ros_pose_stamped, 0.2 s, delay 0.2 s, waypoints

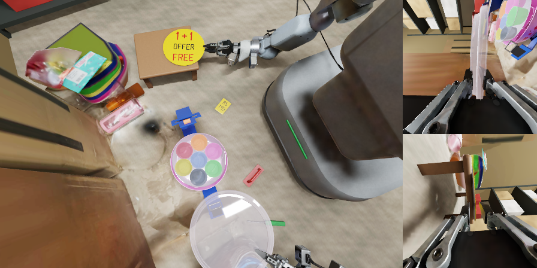R 171 -552 131, 91 -42 0, 0 0 100, 24. L 349 247 308, 60 -80 0, 0 0 -100, 15. Camera 418 -16 937, -8 -19 -98, -92 39 0
right_pose: {position: {x: 0.1714, y: -0.5520, z: 0.1308}, orientation: {x: 0.597, y: 0.382, z: 0.381, w: 0.594}}
right_gripper: {position: 0.0240}
left_pose: {position: {x: 0.3486, y: 0.2475, z: 0.3082}, orientation: {x: -0.226, y: 0.669, z: -0.672, w: 0.223}}
left_gripper: {position: 0.0154}

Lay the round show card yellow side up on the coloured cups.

right_pose: {position: {x: 0.1839, y: -0.5579, z: 0.1319}, orientation: {x: 0.596, y: 0.380, z: 0.380, w: 0.597}}
right_gripper: {position: 0.0252}
left_pose: {position: {x: 0.3485, y: 0.2476, z: 0.3083}, orientation: {x: -0.227, y: 0.670, z: -0.671, w: 0.224}}
left_gripper: {position: 0.0000}
